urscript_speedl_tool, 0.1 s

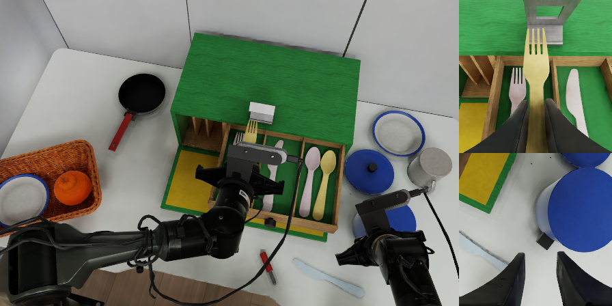R 291 833 187, 14 94 31, 95 -22 23, 28. L 32 744 332, 19 57 80, 98 -2 -21, 13. Camera 990, 0 91 42, 100 0 0

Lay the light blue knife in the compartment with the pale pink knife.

speedl(in_tool([-0.118, -0.031, 0.070, 0.37, -0.11, -0.52]), a=5) # right
rq_move(169) # right
speedl(in_tool([0.000, 0.000, 0.000, 0.02, -0.01, 0.01]), a=5) # left
rq_move(255) # left
